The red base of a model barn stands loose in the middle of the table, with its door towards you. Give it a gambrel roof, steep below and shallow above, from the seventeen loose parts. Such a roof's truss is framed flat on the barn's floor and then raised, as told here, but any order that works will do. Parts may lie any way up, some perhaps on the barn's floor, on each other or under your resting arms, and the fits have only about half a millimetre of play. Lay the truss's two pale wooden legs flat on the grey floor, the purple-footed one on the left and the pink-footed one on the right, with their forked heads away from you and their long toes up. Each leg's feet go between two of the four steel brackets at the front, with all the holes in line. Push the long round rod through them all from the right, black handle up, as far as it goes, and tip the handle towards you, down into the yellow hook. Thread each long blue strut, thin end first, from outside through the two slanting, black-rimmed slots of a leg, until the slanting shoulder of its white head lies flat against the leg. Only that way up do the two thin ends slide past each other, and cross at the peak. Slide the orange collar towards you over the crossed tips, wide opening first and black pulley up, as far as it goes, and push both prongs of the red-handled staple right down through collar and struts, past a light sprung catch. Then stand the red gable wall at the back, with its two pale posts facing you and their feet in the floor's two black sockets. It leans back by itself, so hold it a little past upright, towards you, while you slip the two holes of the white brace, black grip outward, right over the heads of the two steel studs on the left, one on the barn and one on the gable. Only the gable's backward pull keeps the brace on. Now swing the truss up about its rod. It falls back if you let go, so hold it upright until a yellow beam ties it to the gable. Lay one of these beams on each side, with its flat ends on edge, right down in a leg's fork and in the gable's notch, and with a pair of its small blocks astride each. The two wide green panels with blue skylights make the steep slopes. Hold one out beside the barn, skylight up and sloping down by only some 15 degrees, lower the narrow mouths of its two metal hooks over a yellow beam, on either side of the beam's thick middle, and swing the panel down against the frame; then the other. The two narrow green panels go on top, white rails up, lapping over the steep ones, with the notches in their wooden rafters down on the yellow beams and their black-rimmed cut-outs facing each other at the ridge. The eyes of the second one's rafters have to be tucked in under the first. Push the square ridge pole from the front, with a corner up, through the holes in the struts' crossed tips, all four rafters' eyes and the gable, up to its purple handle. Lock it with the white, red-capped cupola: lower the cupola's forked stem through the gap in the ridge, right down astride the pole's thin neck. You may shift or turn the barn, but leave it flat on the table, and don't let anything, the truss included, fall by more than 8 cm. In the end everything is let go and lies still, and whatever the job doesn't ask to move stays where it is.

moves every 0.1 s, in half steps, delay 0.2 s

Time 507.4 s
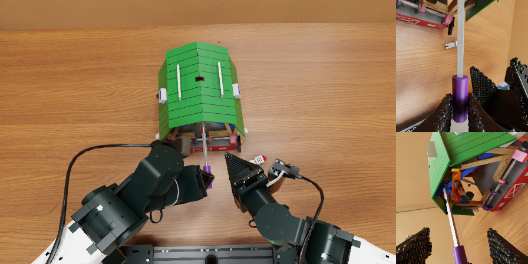C569 R516645286454533582519594473060 L505647278566569531571430506016

L499504510
L499502510
L500502513
L499502510
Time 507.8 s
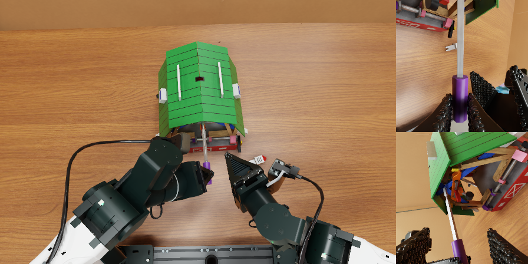C569 R516645286454533582519594473060 L505647280566569531571430506016

L498502512
L498502512
L500502513
L500502513
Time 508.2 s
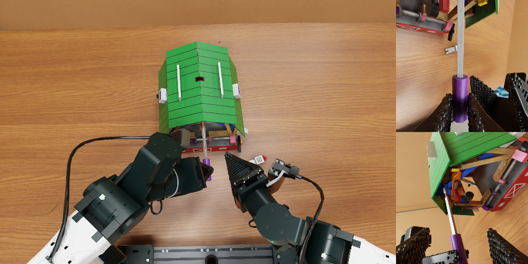C569 R516645286454533582519594473060 L505647283566569531571430506016

L499502515
L498502512
L498502512
L498502512
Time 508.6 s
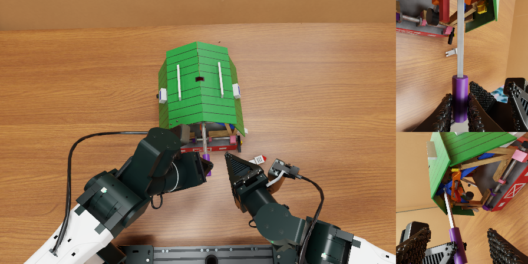C569 R516645286454533582519594473060 L505647285566569531571430506016

L500502513
L500502513
L499502515
L498502512
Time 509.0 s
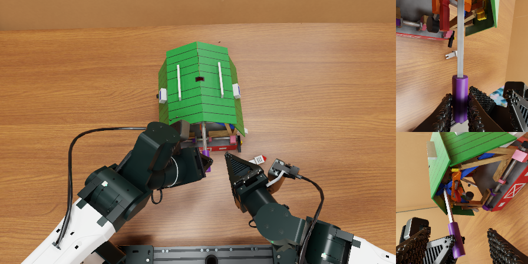C569 R516645286454533582519594473060 L504647287566569531571430506016

L498502512
L499502515
L500502513
L500502513
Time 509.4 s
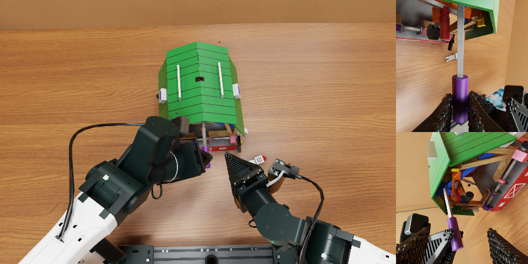C569 R516645286454533582519594473060 L504647290566569531571430506016

L497502514
L498502512
L500502513
L499502515
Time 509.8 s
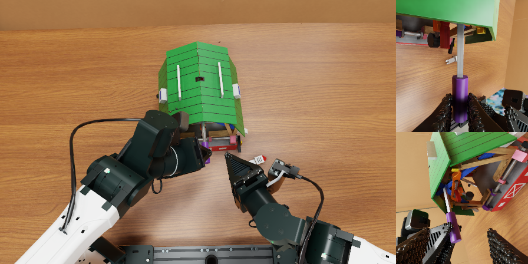C569 R516645286454533582519594473060 L504647292566569531571430506016

L500502513
L498502512
L497502514
L499502515
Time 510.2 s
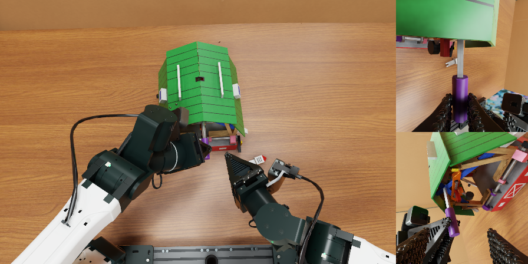C569 R516645286454533582519594473060 L504647294566569531571430506016

L499502510
L499502504
hold
hold
